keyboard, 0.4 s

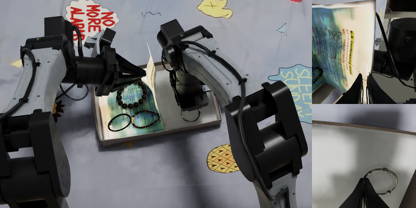R 40 837 376, 1 100 -5, 26 -5 -96, 3. L -71 710 393, 90 42 13, 40 -91 13, 8. Camera 1122, -4 91 41, 100 5 0

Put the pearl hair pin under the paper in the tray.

R> r3 z21 L> x6
